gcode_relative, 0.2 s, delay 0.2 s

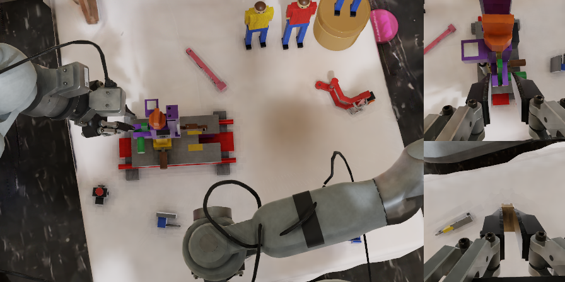R 178 4 46, -2 1 -100, 19 98 0, 14. L 453 90 206, -9 -47 -88, -98 20 -1, 20. Camera 107 33 1359, 23 -6 -97, -25 -97 0

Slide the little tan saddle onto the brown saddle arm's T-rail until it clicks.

T1 G91 G1 X0.6 Y-1.1 Z-0.5 A-0.2 B0.0 C-0.1 S0.0
T2 G91 G1 X0.0 Y0.0 Z0.0 A0.0 B0.0 C0.0 S20.1
